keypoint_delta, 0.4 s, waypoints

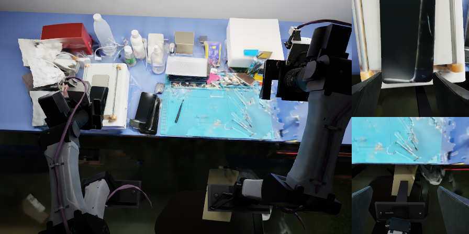R 293 568 287, 0 89 46, 100 2 -5, 87. L -295 735 285, 6 73 69, 100 -1 -8, 66. Camera 872, 0 93 36, 100 0 0

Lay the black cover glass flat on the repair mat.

R500500500 L500481498489500500511500498
